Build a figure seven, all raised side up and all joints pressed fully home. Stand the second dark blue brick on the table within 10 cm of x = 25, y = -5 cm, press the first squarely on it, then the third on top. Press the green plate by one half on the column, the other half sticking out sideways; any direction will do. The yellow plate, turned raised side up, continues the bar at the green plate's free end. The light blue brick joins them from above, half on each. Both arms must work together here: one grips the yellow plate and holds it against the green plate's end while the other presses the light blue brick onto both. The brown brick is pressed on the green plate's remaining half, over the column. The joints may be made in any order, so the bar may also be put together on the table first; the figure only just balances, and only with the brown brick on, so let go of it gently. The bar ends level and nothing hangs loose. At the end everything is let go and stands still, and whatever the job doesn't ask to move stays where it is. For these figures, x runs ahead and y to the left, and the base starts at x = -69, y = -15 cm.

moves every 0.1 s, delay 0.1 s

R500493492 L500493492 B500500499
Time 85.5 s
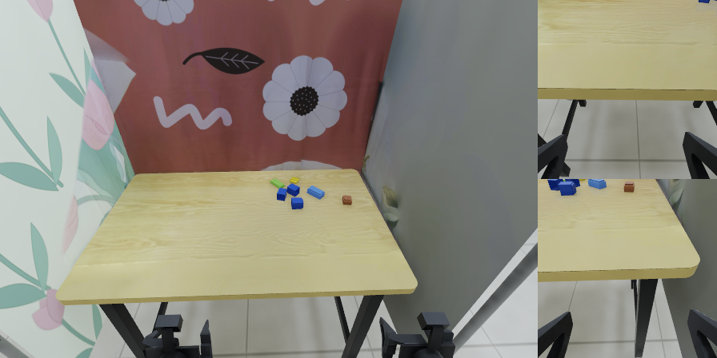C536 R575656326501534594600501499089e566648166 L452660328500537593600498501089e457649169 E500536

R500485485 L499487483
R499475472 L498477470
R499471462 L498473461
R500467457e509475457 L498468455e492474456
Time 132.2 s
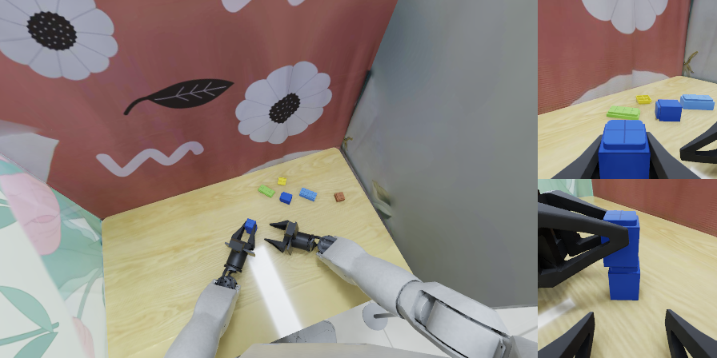C561 R494732324408520533533499594054e585643242 L481721329534492594594499465031e448649202 E500561

L501499501
hold
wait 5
L500500501
L501500501
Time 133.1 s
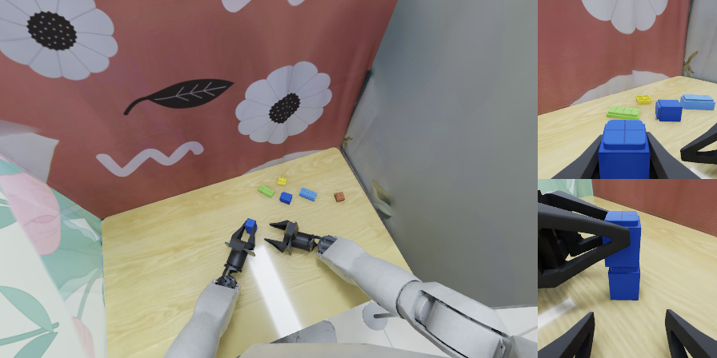C561 R494732324408520533533499594054e585643242 L481721330535492593594500465031e448649202 E500561

L501500501
L501500501
L500501500
L500501500
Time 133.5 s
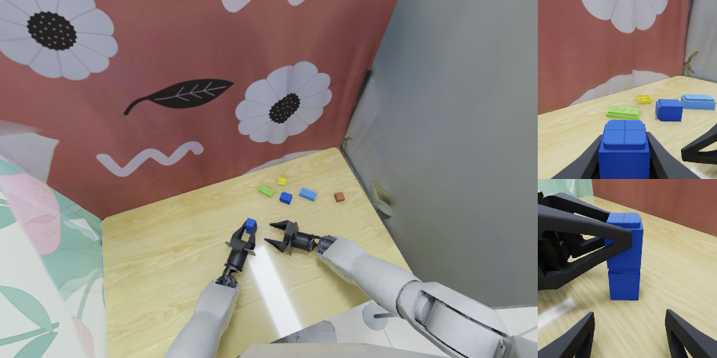C561 R494732324408520533533499594054e585643242 L481721330534492594594500465031e448650203 E500561

Le507500501
Le508500501
L500502499
L500504497
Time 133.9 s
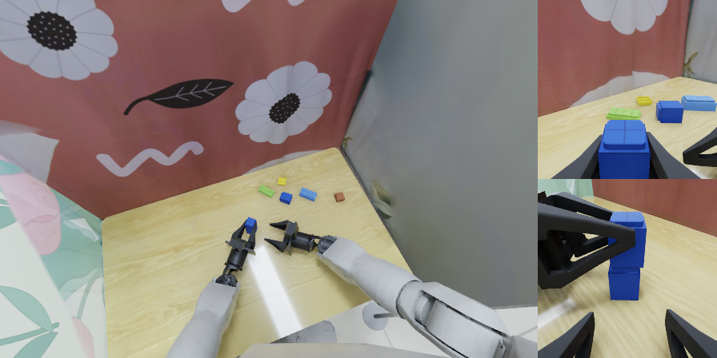C561 R494732324408520533533499594054e585643242 L481721330535491593594500465031e450650203 E500561

L499505497
L498505497
L498506497
L498507497
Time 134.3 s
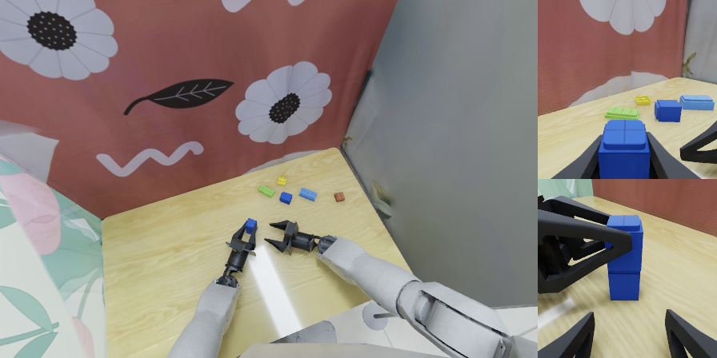C561 R494732324408520533533499594054e585643242 L481722330535490593594500465031e451650204 E500561

L498506498
L498506498e505499500
L498506497e505499499
L499504497
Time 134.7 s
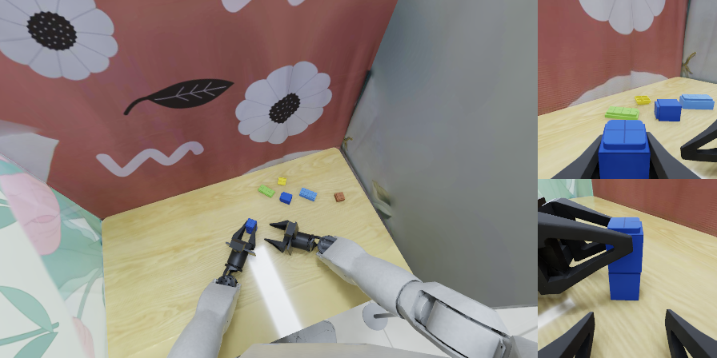C561 R494732324408520533533499594054e585643242 L481722330535490593594500465031e451650204 E500561

L499503497
L498502498
L498502498
L499502498
L500502498
R503489499 L500500499
R506479498 L500498500
R512471503499500495500 L500498500500500500525
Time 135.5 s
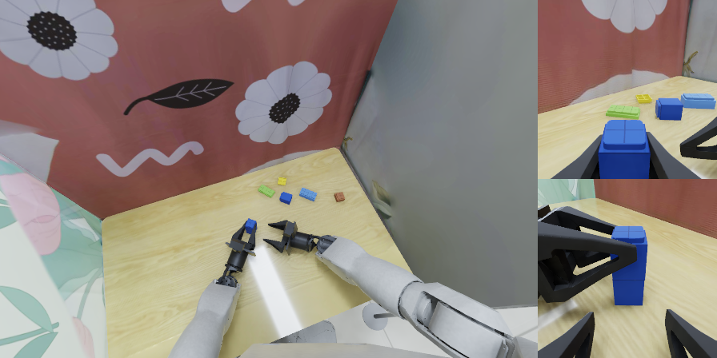C561 R493729324407520531532500595054e588643241 L481722330535491593594500465031e452650204 E500561

R519470508497501490500 L500499500500500500525
R518476508499501493500 L500497501501500500517
R513485512498500490500 L498492498500500501500
R507491519494501484500 L496491493498501501500
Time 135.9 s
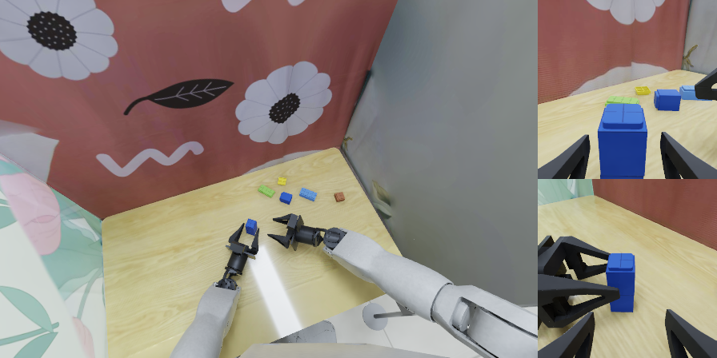C561 R499720325410531531533500594054e602639240 L481725328535494594594499465054e451650201 E500561

R505484525495500482500 L491492480494500502500
R505482529496500483500 L484496470490499504500e489491454
R507484530496501483500e502490521 L484497470492499504500e491491458
R508487528495501482500e498491521 L490497476494500503500
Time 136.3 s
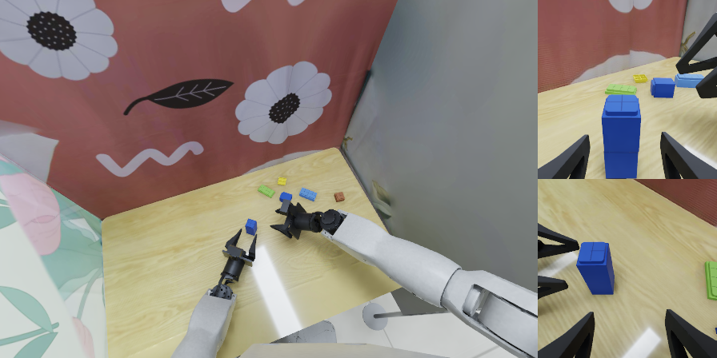C561 R501717333422556527534501594054e606635246 L478724320535505594594499465054e448648190 E500561

R505489525494500482500 L497495490
R503492522494500482500 L499490502
R502490526495500483500 L499491506
R502492527495500483500 L499492506
